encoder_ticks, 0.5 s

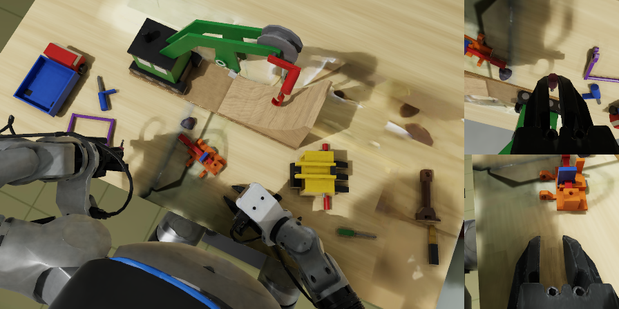R joints -9 -34 53 -12 17 14 23, 172 25 19, 20 84 -50, 97 -25 -4, 22. L joints -42 124 -83 -46 49 -13 -23, 143 238 83, 32 -7 -94, -31 93 -18, 9. Camera 107 -5 712, 19 9 -98, 43 -90 0
1949,1661,2651,1914,2239,2203,2311,22,1571,3462,1105,1519,2607,1895,1785,9

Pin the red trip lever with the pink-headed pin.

1978,1626,2607,1855,2245,2195,2271,21,1532,3467,1146,1579,2324,1825,1803,0
